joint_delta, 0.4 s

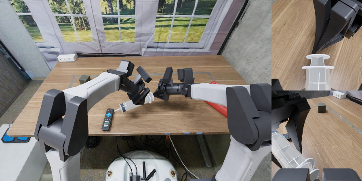R joints 6 110 69 1 -54 -33, 444 -81 93, 37 85 -38, 91 -41 -1, 0. L joints -24 115 93 -35 30 36, 412 -3 99, 23 -65 -72, -94 -35 2, 43. Camera -15 34 624, 69 -2 -72, -5 -100 -2

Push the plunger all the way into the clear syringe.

R508473487496492513500 L500502503499498500457
